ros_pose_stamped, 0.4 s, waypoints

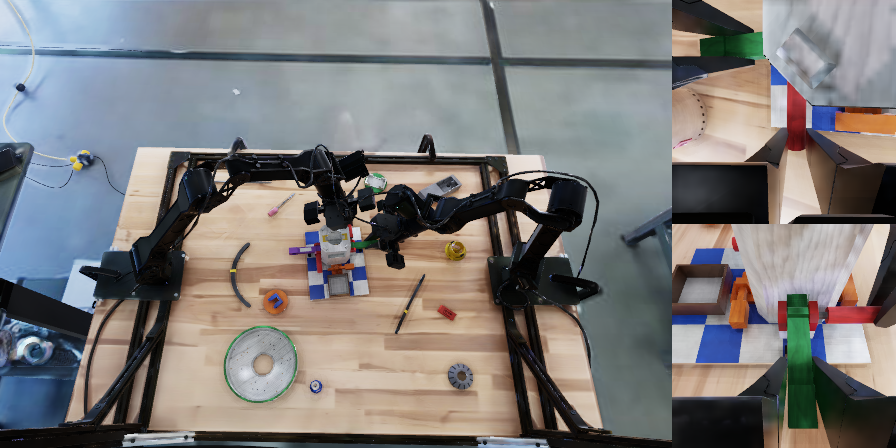R 88 -84 38, -10 70 -71, 99 12 -2, 16. L 149 -28 44, -20 -35 -92, -11 94 -33, 12. Camera -314 6 1024, 42 0 -91, 1 -100 1
right_pose: {position: {x: 0.0883, y: -0.0838, z: 0.0382}, orientation: {x: -0.616, y: -0.689, z: -0.247, w: 0.291}}
right_gripper: {position: 0.0158}
left_pose: {position: {x: 0.1487, y: -0.0277, z: 0.0441}, orientation: {x: 0.038, y: -0.978, z: 0.172, w: 0.111}}
left_gripper: {position: 0.0123}

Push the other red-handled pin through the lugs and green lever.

right_pose: {position: {x: 0.0883, y: -0.0838, z: 0.0381}, orientation: {x: -0.616, y: -0.689, z: -0.247, w: 0.291}}
right_gripper: {position: 0.0000}
left_pose: {position: {x: 0.1417, y: -0.0276, z: 0.0438}, orientation: {x: 0.035, y: -0.978, z: 0.172, w: 0.114}}
left_gripper: {position: 0.0000}
